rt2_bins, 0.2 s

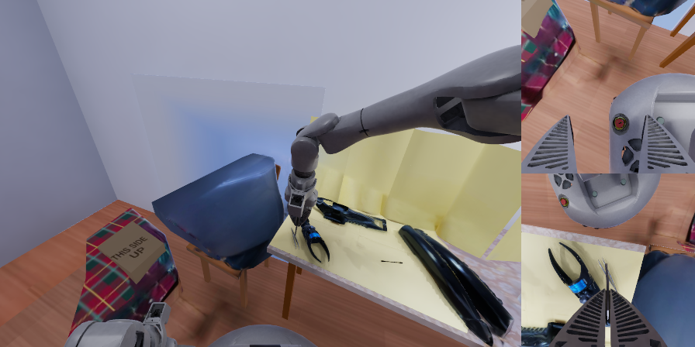R 453 -120 96, 19 -6 -98, 34 94 0, 4. L 169 283 -166, 32 0 -95, 0 -100 0, 119. Base. Camera -118 24 627, 87 -1 -50, 0 -100 1

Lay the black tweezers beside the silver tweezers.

0 131 135 127 128 128 138 255 128 128 128 128 128 128 3 128 128 128
